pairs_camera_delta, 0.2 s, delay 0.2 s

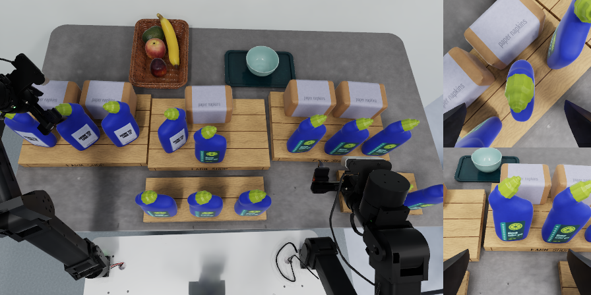R 274 42 684, -2 -51 86, 100 2 3, 87. L -421 -101 725, 17 0 98, 71 69 -12, 87. Camera 932, 6 -37 -93

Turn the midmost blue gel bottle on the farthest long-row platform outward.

R: position x=-6 y=-2 z=+2 rotation rx=+0.1 ry=-1.6 rz=-1.2 grip=-1 | L: position x=+0 y=+0 z=+0 rotation rx=+0.0 ry=-0.1 rz=+0.0 grip=+1
